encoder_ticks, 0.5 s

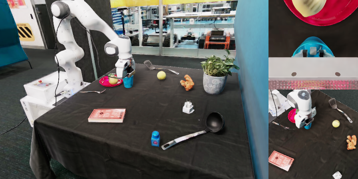R joints 4 -2 -2 -142 1 141 48, 470 20 61, 0 0 -100, 0 100 0, 26. Camera 1011 -907 527, -42 78 -46, 90 44 -7
2096,2021,2026,435,2054,3653,2590,26

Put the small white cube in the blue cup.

2096,2004,2026,441,2054,3630,2591,25
